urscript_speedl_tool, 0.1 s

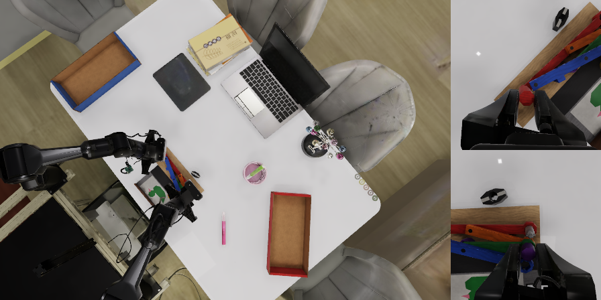R -145 1016 -95, 17 97 15, 63 1 -78, 18. L -248 1009 70, 36 93 -7, -14 -2 -99, 18. Camera 1063, 0 100 9, 100 0 0

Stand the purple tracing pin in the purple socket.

speedl(in_tool([-0.004, -0.007, -0.001, 0.00, 0.00, 0.00]), a=5) # right
rq_move(255) # right
speedl(in_tool([0.003, 0.004, 0.003, 0.00, 0.00, 0.00]), a=5) # left
rq_move(255) # left
